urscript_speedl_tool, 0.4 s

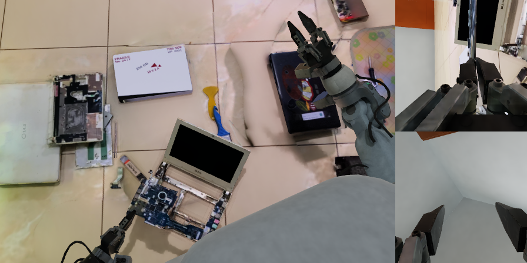R 235 747 485, -63 -38 68, -56 -38 -73, 59. L -181 1020 43, 53 28 80, -3 95 -31, 5. Camera 1202, 0 96 27, 100 0 0

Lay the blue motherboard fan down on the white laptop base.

speedl(in_tool([0.000, 0.000, 0.000, 0.00, 0.00, 0.00]), a=5) # right
rq_move(104) # right
speedl(in_tool([-0.011, 0.147, 0.014, -0.06, 0.07, 0.10]), a=5) # left
rq_move(255) # left
